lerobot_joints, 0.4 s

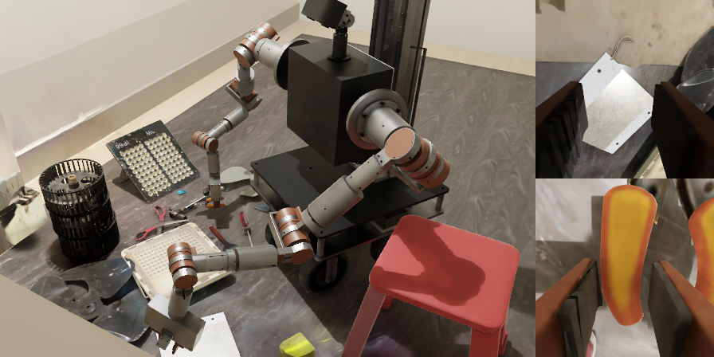R joints -120 59 92 -111 31 79 42, 311 -455 61, -1 0 -100, -36 -93 0, 27. L joints -133 -100 80 -59 1 89 -47, 761 294 256, 16 -23 -96, 58 -76 28, 35. Torso joints 11. Base. Camera 948 1195 1386, -39 -73 -56, -88 47 0
{"right_j1.pos": -120.2, "right_j2.pos": 58.6, "right_j3.pos": 92.3, "right_j4.pos": -111.3, "right_j5.pos": 30.5, "right_j6.pos": 79.2, "right_j7.pos": 41.9, "right_grip.pos": 37, "left_j1.pos": -132.6, "left_j2.pos": -100.1, "left_j3.pos": 79.7, "left_j4.pos": -59.4, "left_j5.pos": 1.3, "left_j6.pos": 88.8, "left_j7.pos": -47.2, "left_grip.pos": 49, "t1.pos": 10.6, "forward.pos": 0.0, "left.pos": 0.0, "turn_left.pos": 0.0}

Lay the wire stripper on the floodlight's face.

{"right_j1.pos": -109.0, "right_j2.pos": 58.3, "right_j3.pos": 91.6, "right_j4.pos": -115.7, "right_j5.pos": 32.1, "right_j6.pos": 93.7, "right_j7.pos": 42.9, "right_grip.pos": 0, "left_j1.pos": -132.6, "left_j2.pos": -100.1, "left_j3.pos": 79.7, "left_j4.pos": -59.4, "left_j5.pos": 1.3, "left_j6.pos": 88.8, "left_j7.pos": -47.2, "left_grip.pos": 49, "t1.pos": 10.6, "forward.pos": -0.1, "left.pos": 0.0, "turn_left.pos": -0.1}
